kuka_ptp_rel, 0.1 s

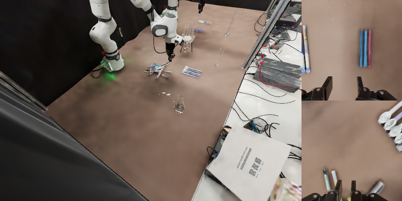R joints 13 12 17 -140 -9 154 -18, 420 -277 80, 2 -1 -100, 81 -58 2, 18. L joints -3 -20 -9 -158 -3 138 -10, 370 458 181, 0 0 -100, 2 -100 0, 43. Camera 886 -1148 840, -38 45 -81, 82 56 -8

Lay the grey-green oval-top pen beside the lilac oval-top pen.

R: PTP_REL {A1 0.39, A2 1.28, A3 -0.16, A4 -1.01, A5 -1.34, A6 2.10, A7 -0.37}
R: GRIP(17.8)
L: GRIP(43.6)
